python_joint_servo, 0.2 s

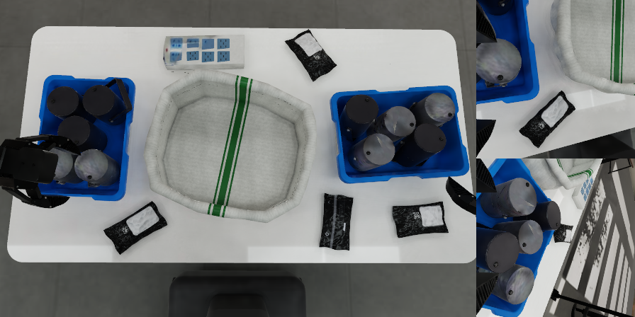R joints -14 -89 64 -85 -71 -30 28, 410 -460 193, 69 52 -50, 61 -79 1, 86. L joints -34 77 -47 -105 6 9 -72, 380 340 191, -4 -33 -94, -99 17 -1, 85. Camera 300 8 874, 17 -1 -99, 1 -100 1
right.servo_j([-0.247, -1.554, 1.120, -1.487, -1.232, -0.525, 0.496])
right.gripper.move(0.086)
left.servo_j([-0.599, 1.351, -0.824, -1.829, 0.107, 0.157, -1.252])
left.gripper.move(0.085)

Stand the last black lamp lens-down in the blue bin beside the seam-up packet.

finish()
